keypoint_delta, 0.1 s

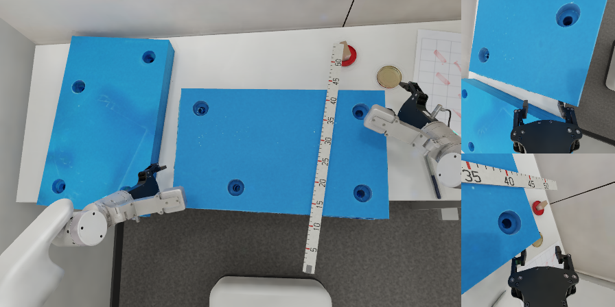R 306 747 264, -15 64 75, 31 -69 66, 61. L -245 763 82, 32 86 40, 21 35 -91, 62. Camera 894, -11 98 19, 99 11 0

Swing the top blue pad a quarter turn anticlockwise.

R490501506491503495490497503 L512497493504500490501501500
